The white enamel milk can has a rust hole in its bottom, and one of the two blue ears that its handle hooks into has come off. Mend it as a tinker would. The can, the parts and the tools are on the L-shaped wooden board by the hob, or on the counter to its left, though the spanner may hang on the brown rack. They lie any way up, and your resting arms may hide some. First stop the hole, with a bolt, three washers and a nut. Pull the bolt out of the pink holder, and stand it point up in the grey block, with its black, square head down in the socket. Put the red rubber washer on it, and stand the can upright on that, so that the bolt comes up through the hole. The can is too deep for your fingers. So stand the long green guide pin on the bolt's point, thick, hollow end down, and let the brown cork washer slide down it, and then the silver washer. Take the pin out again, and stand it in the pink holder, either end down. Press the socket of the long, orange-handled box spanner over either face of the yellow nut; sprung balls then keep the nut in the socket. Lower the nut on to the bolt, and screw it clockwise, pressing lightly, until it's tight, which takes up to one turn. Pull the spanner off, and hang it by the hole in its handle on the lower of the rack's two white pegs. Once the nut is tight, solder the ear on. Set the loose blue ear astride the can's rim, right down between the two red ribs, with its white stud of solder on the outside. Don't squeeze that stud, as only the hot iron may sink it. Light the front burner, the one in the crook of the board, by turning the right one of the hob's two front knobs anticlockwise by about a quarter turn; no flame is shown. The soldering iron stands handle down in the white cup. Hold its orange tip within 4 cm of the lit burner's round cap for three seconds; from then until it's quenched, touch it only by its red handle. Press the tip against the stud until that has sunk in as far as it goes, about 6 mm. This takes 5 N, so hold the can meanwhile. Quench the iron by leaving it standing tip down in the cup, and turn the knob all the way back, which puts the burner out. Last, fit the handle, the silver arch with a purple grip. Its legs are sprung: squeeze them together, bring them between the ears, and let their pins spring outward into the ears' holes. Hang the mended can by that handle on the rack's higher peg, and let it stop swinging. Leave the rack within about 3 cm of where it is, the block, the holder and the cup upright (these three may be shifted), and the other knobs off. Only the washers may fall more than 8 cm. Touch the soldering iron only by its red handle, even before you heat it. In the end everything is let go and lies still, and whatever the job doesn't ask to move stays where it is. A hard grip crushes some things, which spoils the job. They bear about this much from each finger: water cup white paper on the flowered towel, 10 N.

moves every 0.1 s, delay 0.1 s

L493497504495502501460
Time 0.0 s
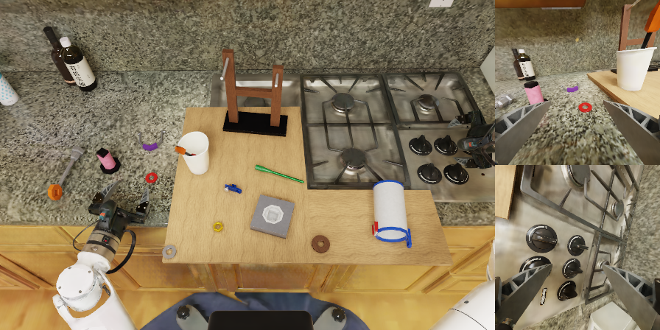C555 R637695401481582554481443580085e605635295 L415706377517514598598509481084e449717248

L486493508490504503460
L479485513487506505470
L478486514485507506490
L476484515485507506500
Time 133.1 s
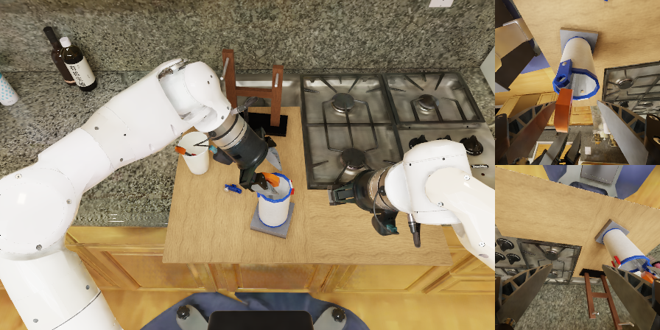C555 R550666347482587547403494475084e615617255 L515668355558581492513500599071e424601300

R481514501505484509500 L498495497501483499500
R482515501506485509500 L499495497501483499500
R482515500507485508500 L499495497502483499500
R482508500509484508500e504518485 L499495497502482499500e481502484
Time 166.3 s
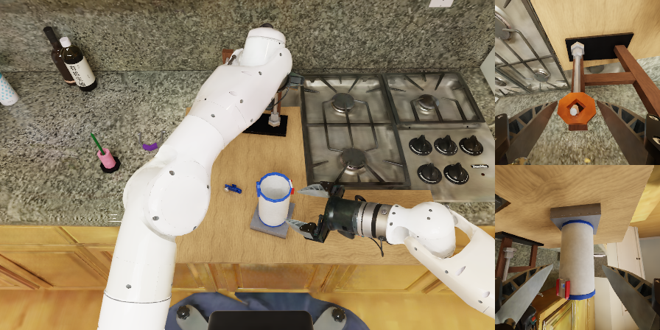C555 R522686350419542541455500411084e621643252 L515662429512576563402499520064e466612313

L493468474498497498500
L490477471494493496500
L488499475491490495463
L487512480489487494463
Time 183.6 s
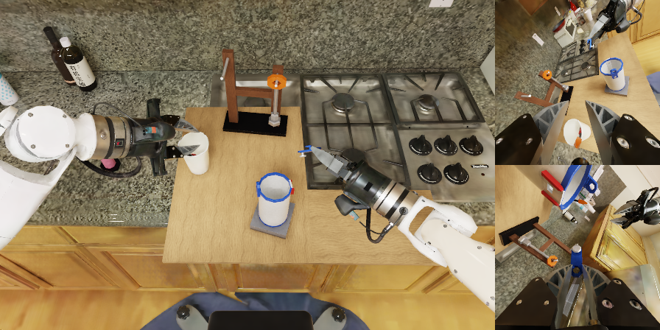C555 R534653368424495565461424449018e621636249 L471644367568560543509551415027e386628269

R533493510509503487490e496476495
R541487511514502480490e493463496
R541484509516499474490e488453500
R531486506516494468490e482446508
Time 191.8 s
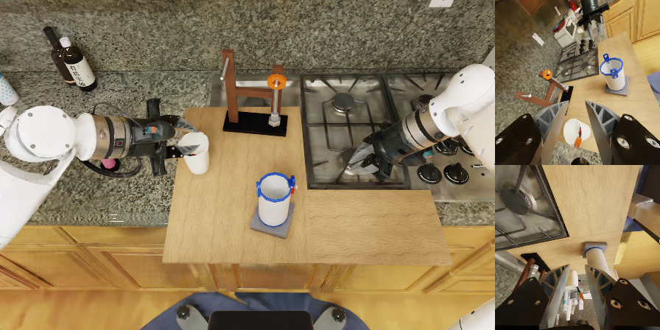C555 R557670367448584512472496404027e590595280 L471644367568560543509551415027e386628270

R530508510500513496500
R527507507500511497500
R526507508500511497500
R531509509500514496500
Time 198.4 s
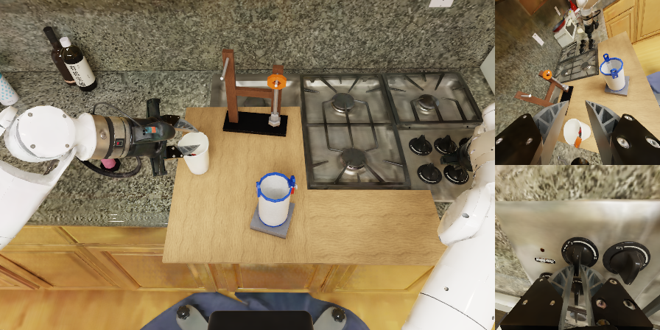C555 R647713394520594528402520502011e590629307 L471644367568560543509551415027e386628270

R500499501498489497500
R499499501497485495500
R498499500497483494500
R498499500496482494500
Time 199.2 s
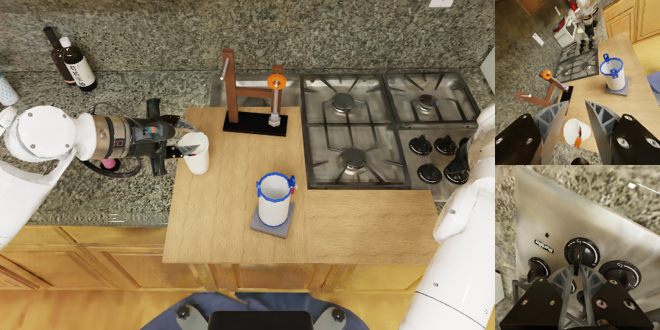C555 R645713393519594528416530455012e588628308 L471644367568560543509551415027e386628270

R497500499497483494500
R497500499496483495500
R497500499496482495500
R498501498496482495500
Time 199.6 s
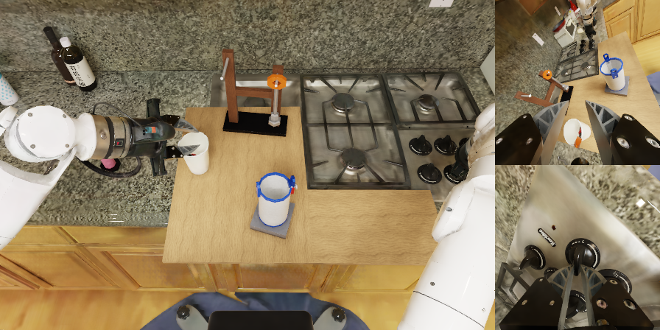C555 R645713393519594528433534433012e587627308 L471644367568560543509551415027e386628270

R497501498496483495500
R498501498497483494500
R498501498497483494500
R497501498496483495500
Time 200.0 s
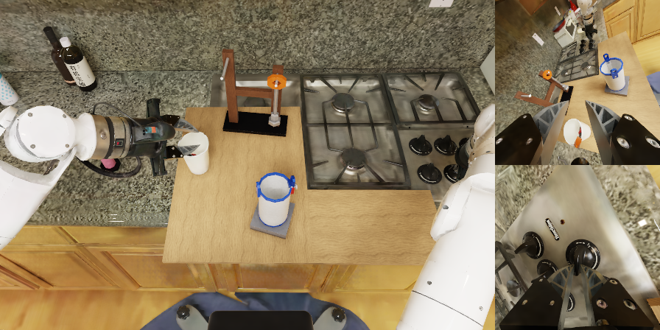C555 R644713392520594529456535417012e586626309 L471644367568560543509551415027e386628270

R498501498496483495500
R498502497496482495500
R498502497496482495500
R498502497497484495500
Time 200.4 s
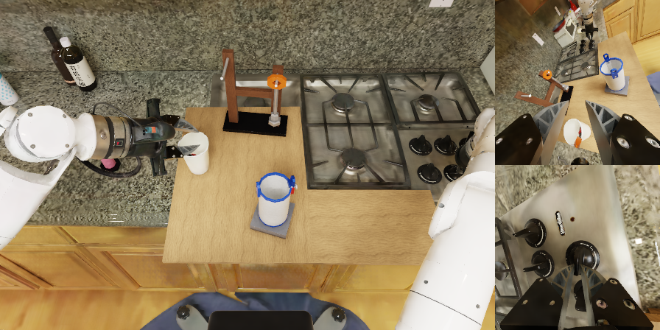C555 R644713391520594528482532407012e585625309 L471644367568560543509551415027e386628270

R498502498497486496500
R498502498498493498500
R498502499
R498502499
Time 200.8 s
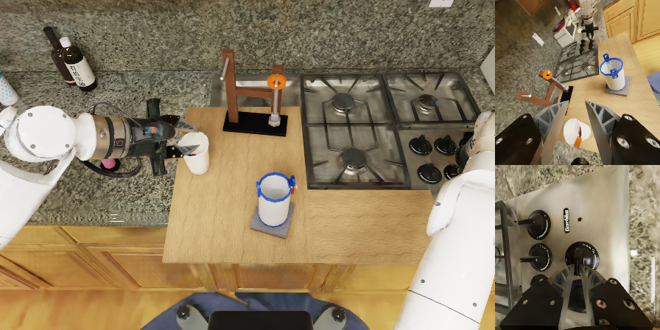C555 R644713391520594529495530405011e584625309 L471644367568560543509551415027e386628270

R498502499
R498502499
R498502499
R499502499
R499502499
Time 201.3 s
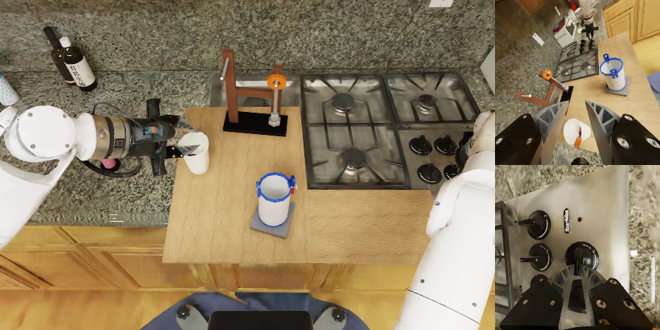C555 R644713391520594529495530405011e584624310 L471644367568560543509551415027e386628270

R499502499
R499501499
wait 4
R499501499500500500514 L498506504497496501500
R499501499500500500514 L496512509493491503500
R499490497500500500510 L496518512491489505500
R498477496 L496519513490488505500
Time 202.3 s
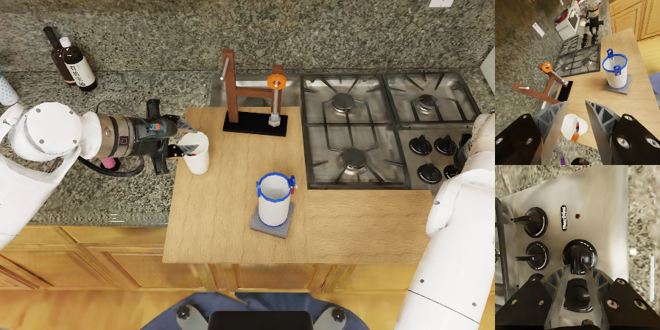C555 R642713390519594528495530405024e583622309 L469648370560566545517545412027e388625272

R497471494 L495520514489486505500
R496470493 L494520515488486505500
R498481496 L495520514489487505500
R500492499 L494520515489486506500
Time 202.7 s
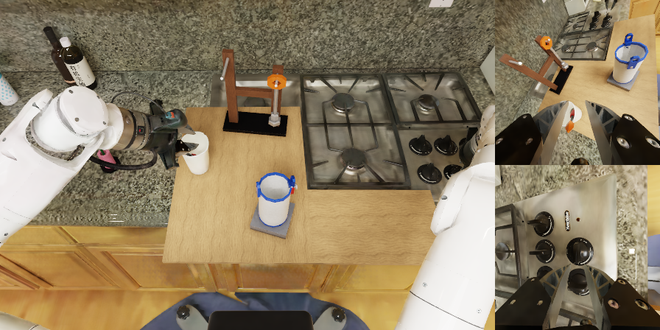C555 R641703388519594529495530405025e582616307 L466656376546577544533532411027e392619279

L495521514488487506500
R502499499 L495520515489487505500
R502498500 L494521515489486505500
R502498500 L494521514489486505500
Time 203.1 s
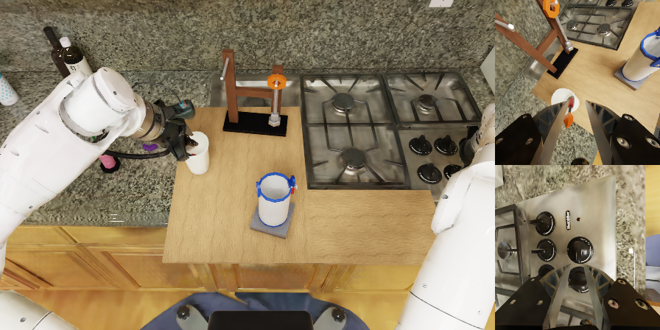C555 R641703388519594528495530405025e581615307 L464664382531587539548520415027e401613287

R502499500 L494521515489486505500
L493521515488486506500e543466517
L490519516489486507500
L489517517490486507500
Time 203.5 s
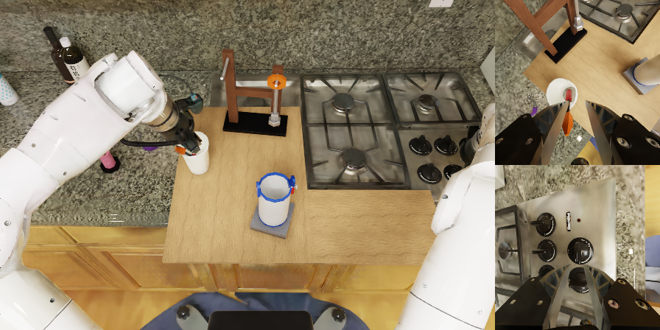C555 R641703388519594529495530405025e581614307 L463672387519594528563510423027e414604295

L491512510494491505500e536484511
L492510508495492504500
L492510509494491504500
L495511509494492504500
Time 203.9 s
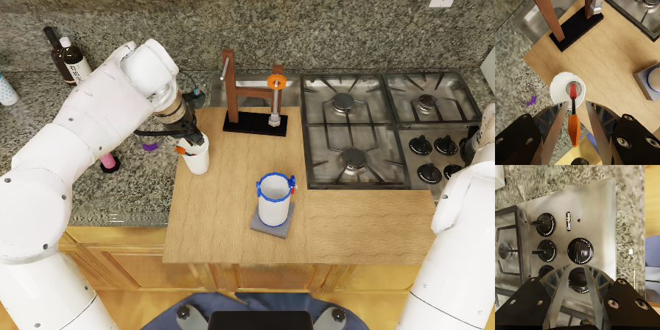C555 R641703388519594529495530405025e581614307 L460677391511597521572507431027e428600300

L495509507496494503500
L495507506497495502500
L496507504496495502500e523502509
L497506504496496502500e524503509
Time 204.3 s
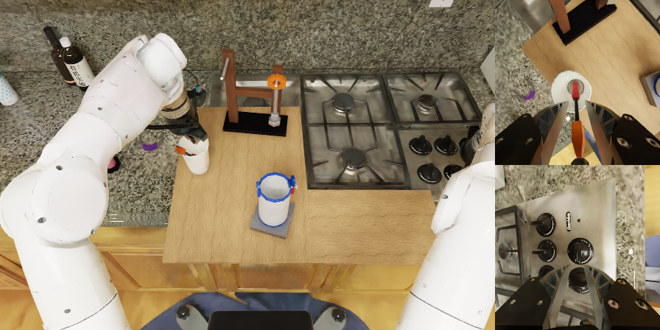C555 R641703388519594529495530405025e581614307 L460680393507599515577504437027e438600305

L495505505497496503500
L495506505498496503500
L497506505498496502500
L498504502498498501500
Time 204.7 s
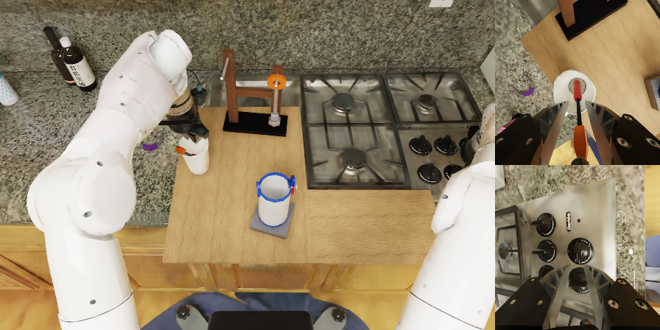C555 R641703388519594529495530405025e581614307 L459682394504599512580504441027e445602308

L497502501
hold
hold
hold
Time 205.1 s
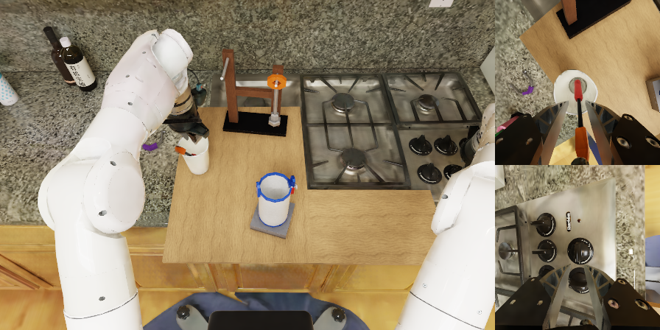C555 R641703388519594529495530405025e581614307 L458682395503599511581504441027e447603309

Le515497499
hold
L495498501
hold
L504499500
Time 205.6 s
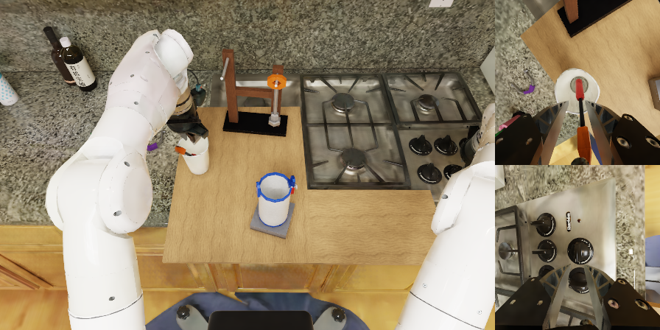C555 R641703388519594529495530405025e581614307 L457682395502599511581505441027e450603309

L503500500
hold
hold
hold
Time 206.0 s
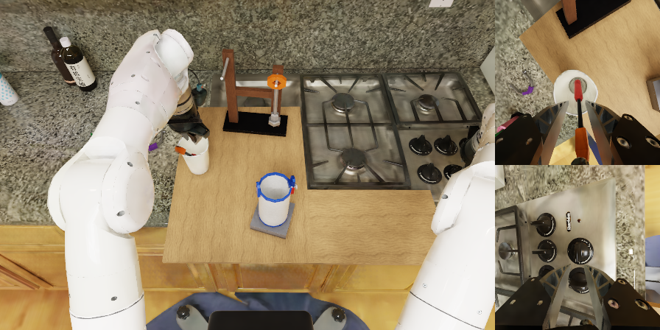C555 R641703388519594529495530405025e581614307 L458683395503599511581504441027e450603309

hold
hold
L499509499497501503500
L499519498494501506500
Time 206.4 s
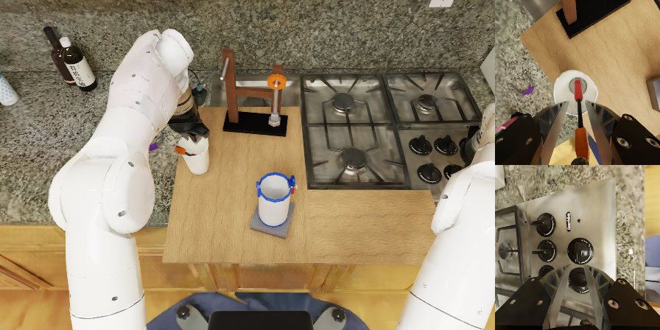C555 R641703388519594529495530405025e581614307 L458683395502599510580504441027e452605310

L499525498493501508500
L498522499493501507500e522527515
L498513500496501504500e517518509
L495511501498500504500
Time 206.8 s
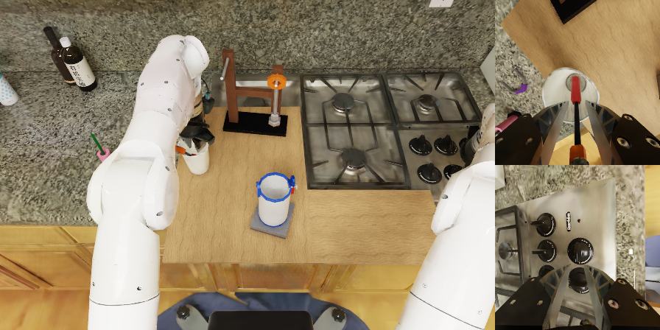C555 R641703388519594529495530405025e581614307 L459691394494600501579505439027e458612315

L495510500498499503500
L498510498498500502500
L498508499498500502500
L498508499
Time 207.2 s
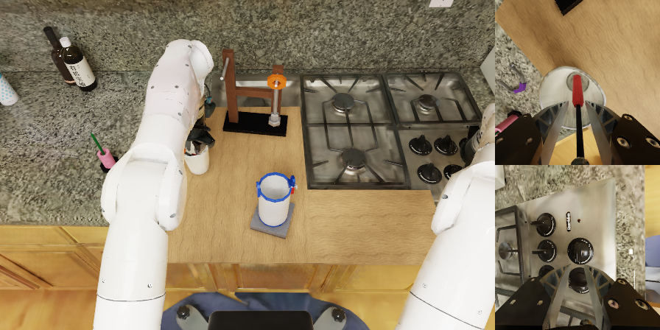C555 R641703388519594529495530405025e581614307 L457694394491600499579506439027e460616317

L498510499498499502500
L499506498e506510504
L499507499498500501500
L496507500
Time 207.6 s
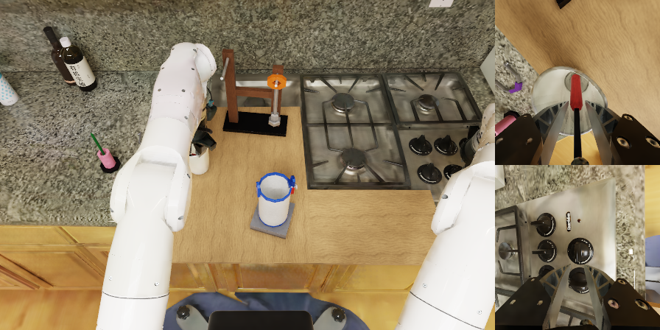C555 R641703388519594529495530405025e581614307 L457696393490599496579506439027e462620318

L496509500498500502500
L498505499499500501472
L499503500500500501472
L500501499500500500480
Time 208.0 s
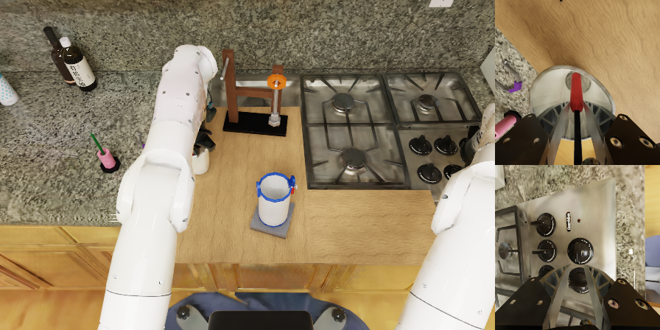C555 R641703388519594529495530405025e581614307 L456698393488599495579507439020e462623319

L501501499499500500480
L501501499499500500480
hold
hold
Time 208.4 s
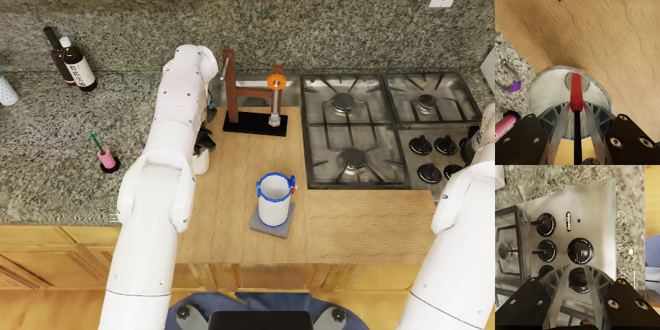C555 R641703388519594529495530405025e581614307 L456698393488599495579507439020e462623319

hold
hold
R488491495503497503519 L499493500502503499490
R476483491505495506519 L497486501504507499490
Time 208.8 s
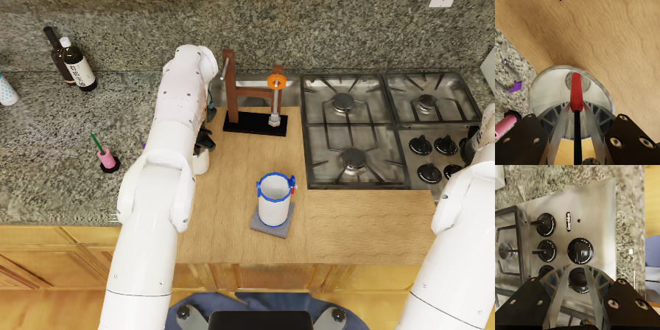C555 R640703387518594530496531405033e581612305 L456698394488599496577507437020e462621318

R478482493505496505510 L499485501503506499490
R476482494505495505500 L500485500502505499490
R472481490506494506500 L500484499502506499490
R469477490507494507500 L499479500504506499490
